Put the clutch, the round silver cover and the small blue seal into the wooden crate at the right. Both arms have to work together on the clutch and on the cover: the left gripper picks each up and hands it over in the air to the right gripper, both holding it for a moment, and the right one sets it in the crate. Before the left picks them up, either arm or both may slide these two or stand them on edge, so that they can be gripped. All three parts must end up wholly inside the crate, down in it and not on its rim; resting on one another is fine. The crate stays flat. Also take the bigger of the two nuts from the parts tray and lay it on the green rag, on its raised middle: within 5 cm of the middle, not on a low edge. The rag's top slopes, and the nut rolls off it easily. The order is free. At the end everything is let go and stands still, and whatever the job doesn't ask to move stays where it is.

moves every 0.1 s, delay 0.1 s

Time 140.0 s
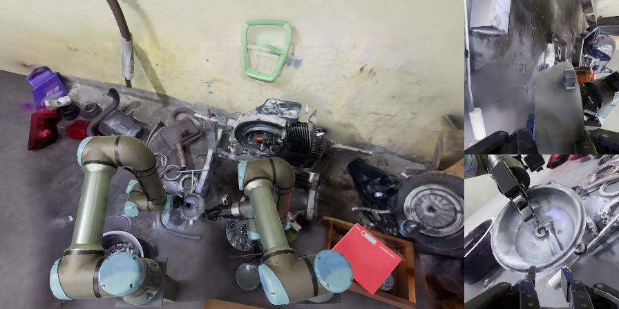C559 R460860368408540503529560575033 L441851376589544485544410495035

R489473480484509512515 L490479481498503490490
R490473480484509512508 L489479481498503490490
R489473480484510513515 L489479481499504490490
R490473481484510512508 L489479482498504491490
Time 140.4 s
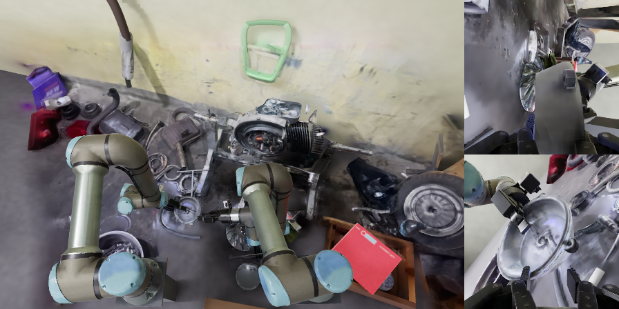C559 R457850361404527507527578557048 L437844368593532480532405496035

R489473480484510512515 L490479482498504491490
R490474480484510512508 L489479482498503491490
R489474480484510512515 L489479481499503490490
R490474481484509512508 L488479481498503490490
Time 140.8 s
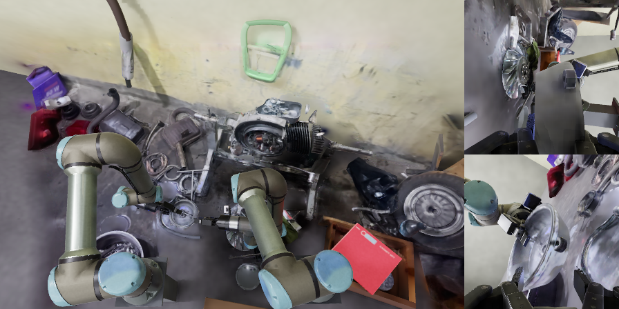C559 R453841354402516515520591536063 L434837361595521475521402497035

R490473481484509512515 L489480481498503490490
R490473481484509512508 L489480482498504491490
R490474482485509511515 L490481483499503491490
R490475485486509511508 L490482484499503492490
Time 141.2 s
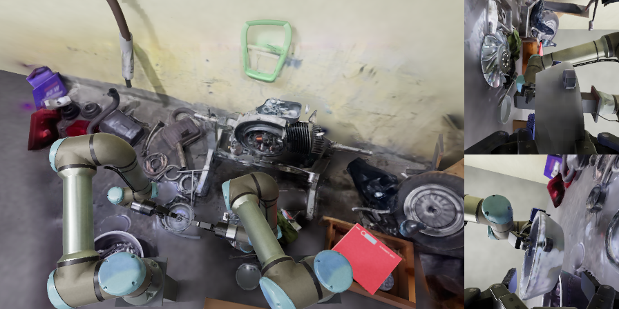C559 R450832346403506524510598515078 L431830353595508471508400499035

R492480488489507509509 L492486487499502493490
R494484491492505507500 L494489490499502495490
R497491496496502503500 L496495495
R498495499 L498498498
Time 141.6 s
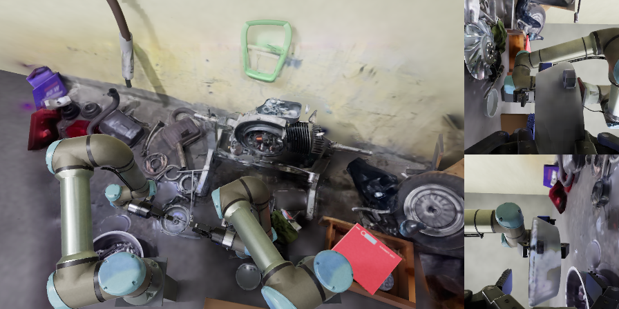C559 R448825342405501532501600500087 L428825349595500468500400500035

hold
hold
R500498501
R500498501
hold
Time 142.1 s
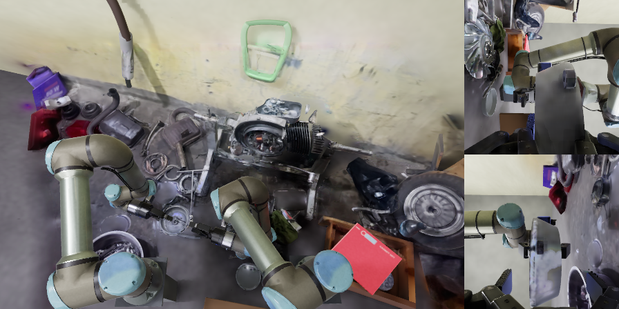C559 R448825342405501532500600499088 L428825348595500468500400500035

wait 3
R496500502
R492500503
R488500505
R488500505
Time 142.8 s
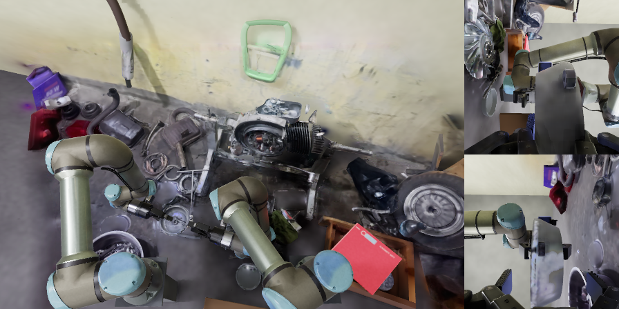C559 R446825342405500532500600500088 L428825348595500468500400500035

R488500505
R489500504
R490500504
R491500504
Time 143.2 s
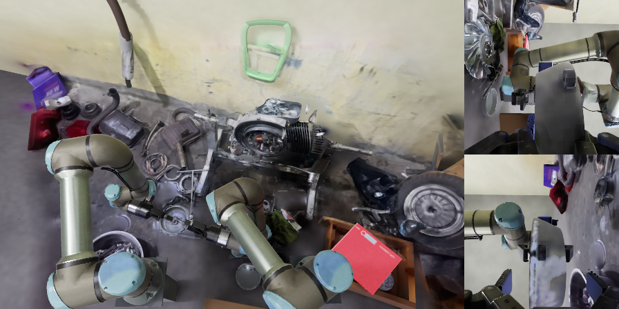C559 R442825344405500532500600500088 L428825348595500468500400500035

R492500503
R495500502
R495501502500500500490
R495501502500500500490
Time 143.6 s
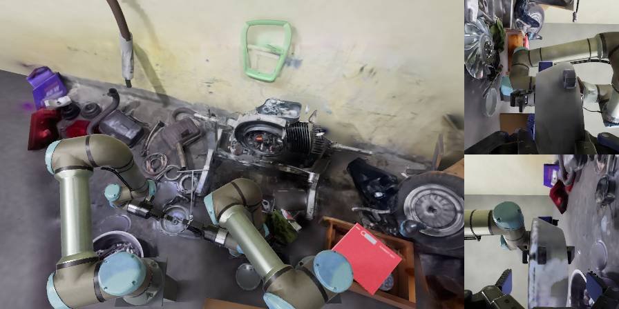C559 R440825345405500532500600500088 L428825348595500468500400500035

R494500502501500500490
R495500502
R495500502
R496500502
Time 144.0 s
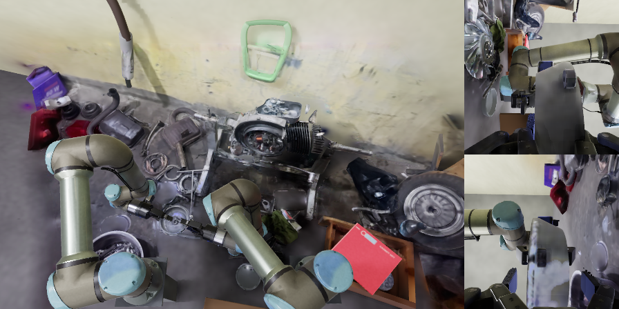C559 R438825345405500532500600500078 L428825348595500468500400500035

R497500501500500500486
R497500501500500500486
R496500501500500500486
R496500501
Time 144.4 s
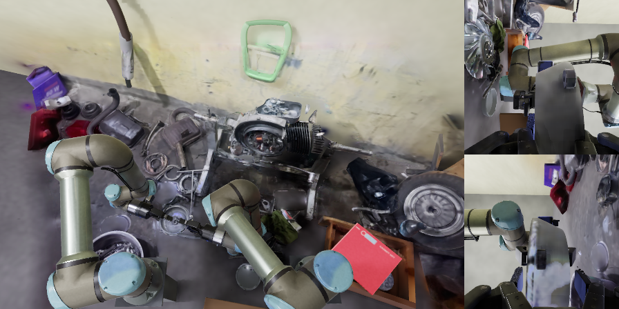C559 R437825346405500532500600500064 L428825348595500468500400500035

R497500501
R497500501
R497500502
R497500502
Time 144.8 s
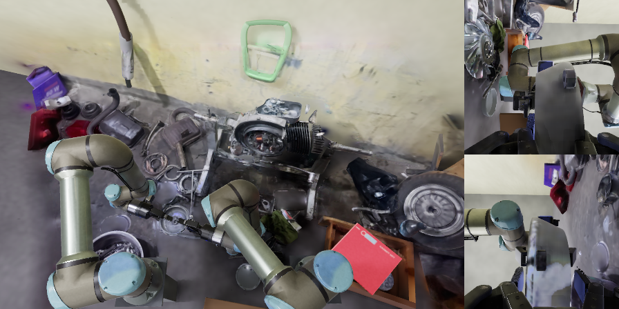C559 R436825346405500532500600500063 L428825348595500468500400500035

R497500501500500500492
R497500501500500500492
R497500501500500500492
R497500501
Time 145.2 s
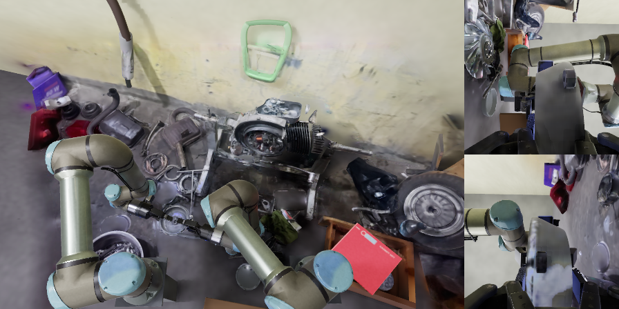C559 R435825346405500532500600500055 L428825348595500468500400500035

R497500501
R498500501500500500460
R499500501500500500460
R499500500500500500460
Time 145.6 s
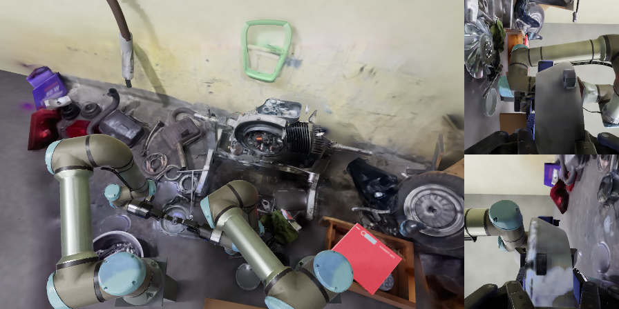C559 R434825347405500532500600500047 L428825348595500468500400500035

R499500500500500500460
R500499500500500500465
R500499500500500500465
R500499500500500500465
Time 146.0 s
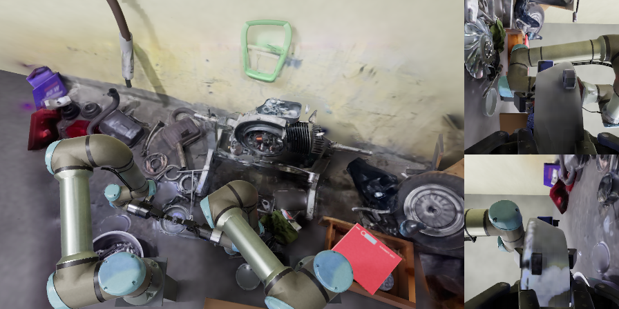C559 R434825347405501532501600500035 L428825348595500468500400500035

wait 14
L500500500500500500539
L499500500500500500539
L496499502500500500540
R501503499 L492499503500500500540
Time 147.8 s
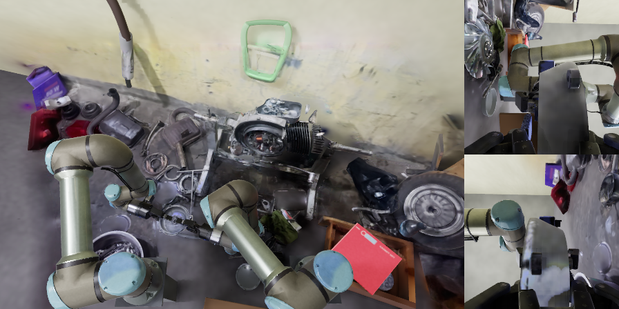C559 R434824347405500532500600501035 L428825348595500468500400500051

R502503499 L493499503500500500531
R504503498 L493499503500500500518
R506502497 L494498503500500500505
R507502497 L492498503
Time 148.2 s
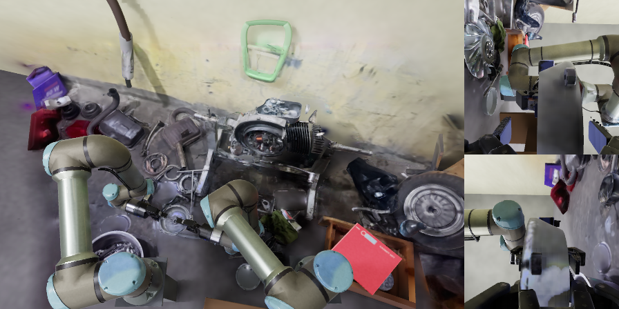C559 R434824347405500532500600500035 L425824349595500468500400500088

R506501497 L493498503
R505502498 L494498503
R505502497 L495498503
R506501498 L496498503
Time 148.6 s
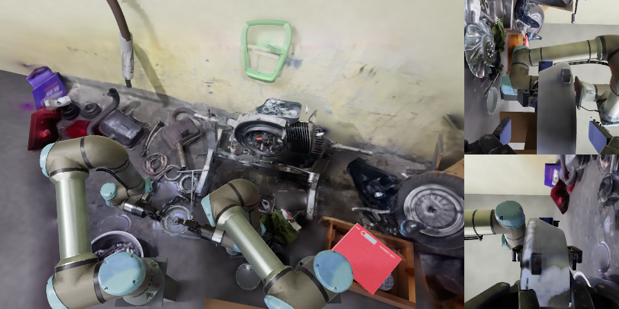C559 R436824346405500532500600500035 L423824350595500468500400501088

R506501497 L497499503
R505501497 L497499502
R504502497 L497499502
R504502498 L497499501
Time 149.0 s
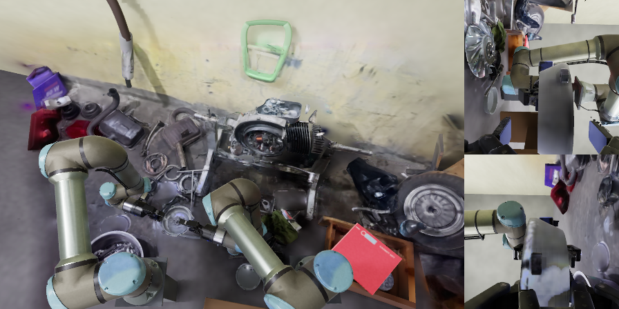C559 R438823346405500532500600500035 L422824350595500468500400500088

R504502498 L498499502
R504502498 L498499501
R504502498 L498499502
R503502498 L499499501
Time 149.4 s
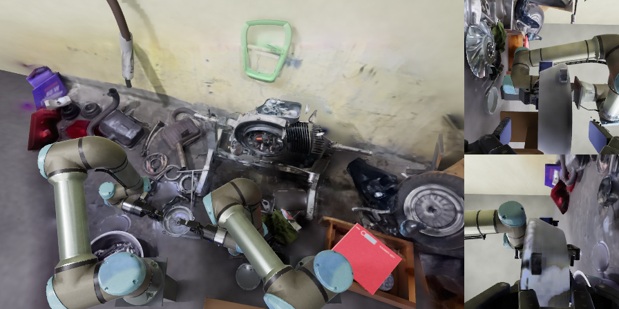C559 R439823345405500532500600500035 L421824350595500468500400500088

R503502498
R503502498
R504502498
R504502498
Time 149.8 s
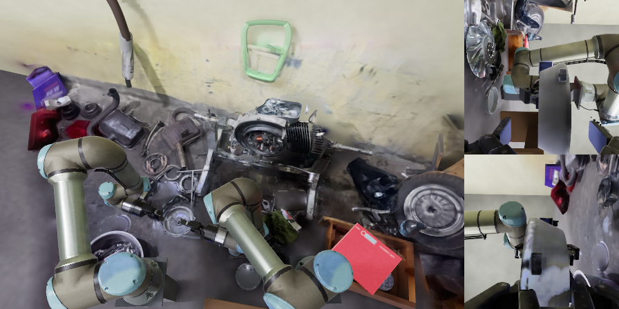C559 R439823345405500532500600500035 L421824351595500468500400500088

R504502498
R503501498
R503501498
R503502498
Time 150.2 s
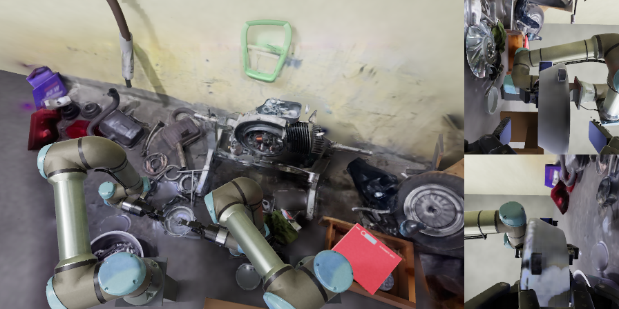C559 R440823345405500532500600500035 L421824351595500468500400500088

R502502499
R501502499
R501502499
R501502499
R501502499
hold
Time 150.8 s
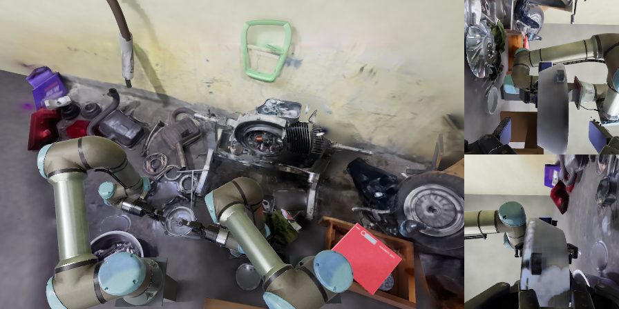C559 R441823345405500532500600500035 L421824351595500468500400500088

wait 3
R508499509498503500490
R531495533494513500490
R565490564488525500490
R601483587483537500490
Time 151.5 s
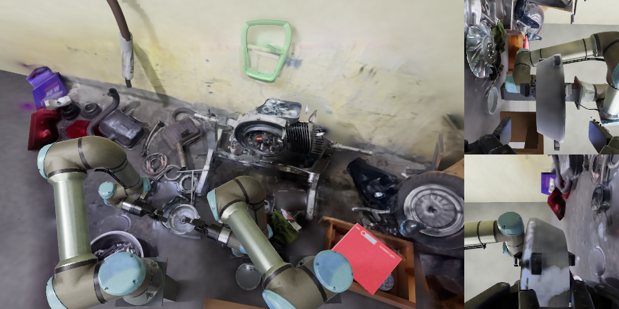C559 R447823351409503541501600495035 L421824351595500468500400500088

R629479592480545501490
R590485558487531501490
R599483547487532502490
R609480537487534504490
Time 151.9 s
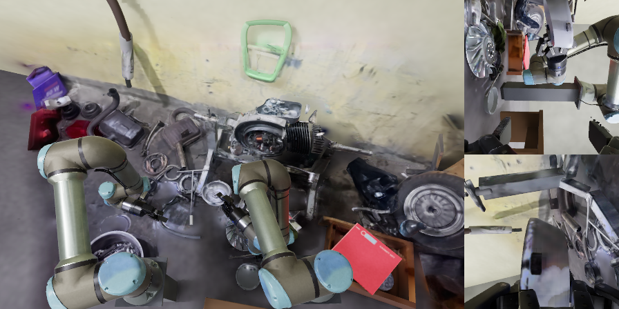C559 R483818379435515575494597475035 L421824351595500468500400500088

R599482533488532503490
R585483519491527503490
R573484510492523503490
R577483509492524504490
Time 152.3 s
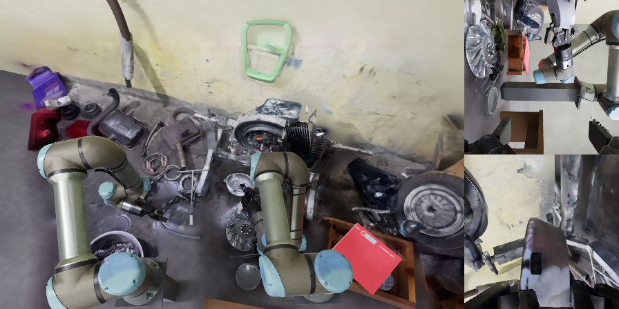C559 R517812389466526590480592466035 L421824351595500468500400500088

R533491504497511502490
R508496502
R500498501
hold
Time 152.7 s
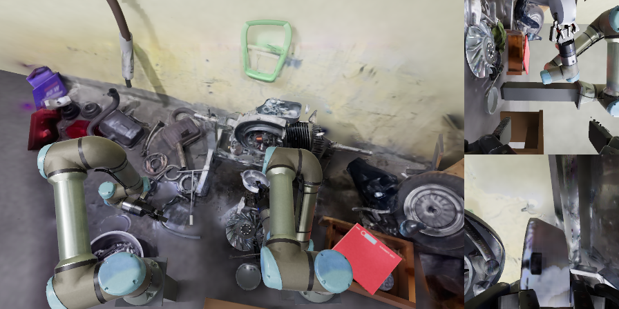C559 R530809391479530593472590465035 L421824351595500468500400500088

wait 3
R506500503500502500490
R522503509498506500490
R548509517495513500490
R576514522492520499490
R601519521490526499490
R621522514488531500490
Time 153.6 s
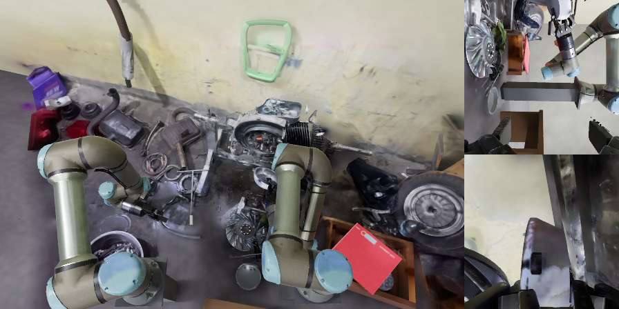C559 R549813398496536593467588465035 L421824351595500468500400500088

R637526501487535501490
R648527483485538502490
R653528463485540503490
R598517470490527503490
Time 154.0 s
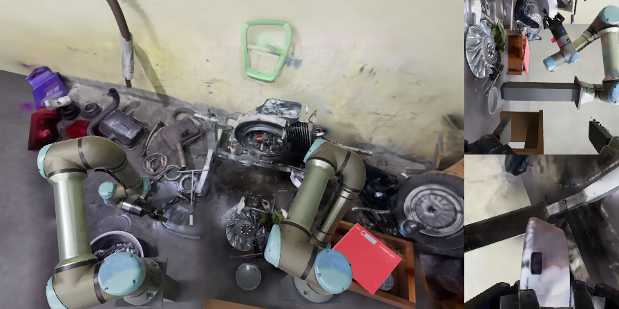C559 R598822398534551579451581468035 L421824351595500468500400500088

R594518457490527503490
R598520440488530505490
R589517444490527504490
R576515436490525505490
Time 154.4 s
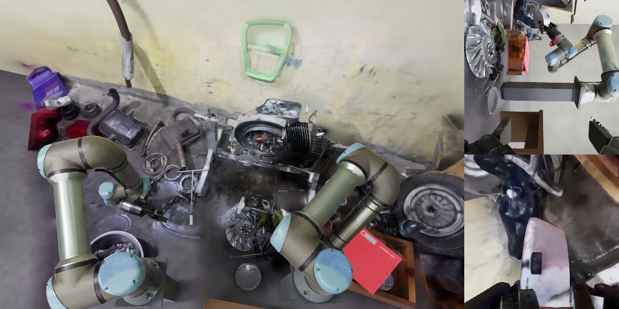C559 R637829382557563553438575478035 L421824351595500468500400500088

R572516424490527506490
R591521391486536508490
R570517394488533508490
R551514402490528508490
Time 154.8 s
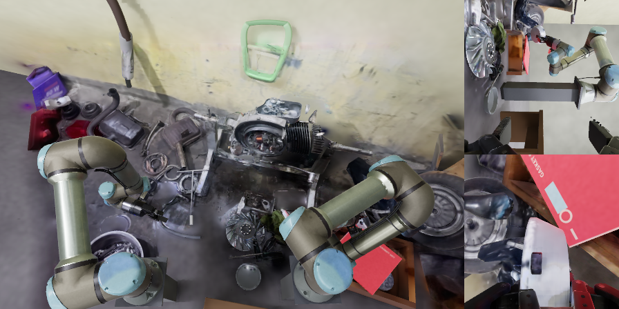C559 R665835354565573521427568492035 L421824351595500468500400500088

R535510417492523507490
R522507437494517505490
R512504461496510503490
R505502483498505502490
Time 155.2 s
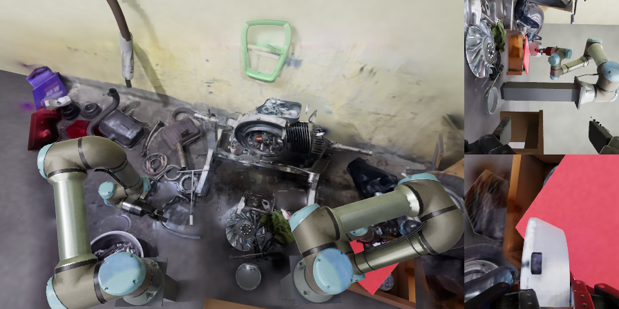C559 R678839326562578496422562506035 L421824351595500468500400500088

R501501496
hold
hold
hold
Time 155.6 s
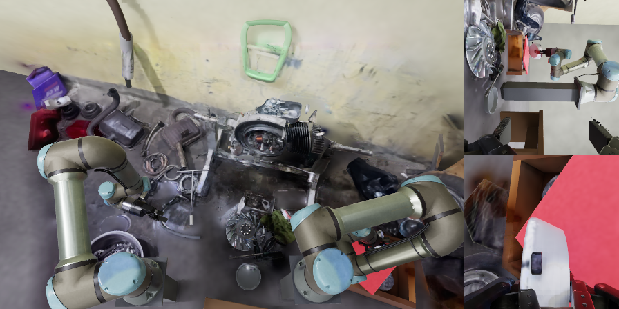C559 R679839324561579493421561508035 L421824351595500468500400500088

R500506499
R499512499
R499517500
R499518500
R500518500
R499518499
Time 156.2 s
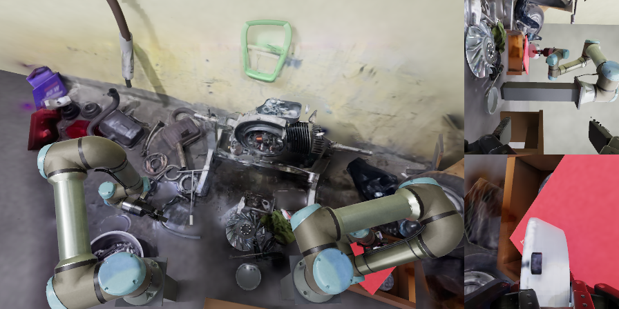C559 R679845323561579493421561508035 L421824351595500468500400500088

R499518500
R499518500
R500518500
R499516500
